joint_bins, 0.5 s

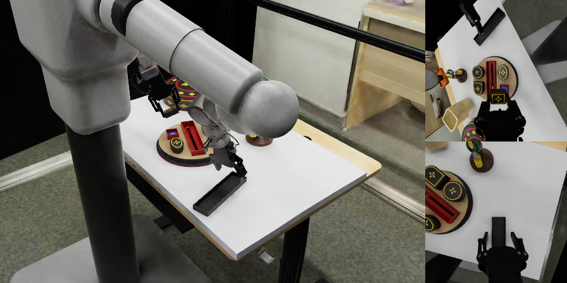R joints 39 68 -94 -125 93 21 -50, 262 -209 58, 33 10 -94, 27 -96 -1, 65. L joints -42 60 84 -128 10 31 -39, 263 74 120, 16 -44 -88, -87 36 -34, 42. Camera -359 -932 783, 51 66 -55, 79 -61 0

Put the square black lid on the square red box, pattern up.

128 129 128 128 127 128 129 239 110 95 144 143 142 173 86 0
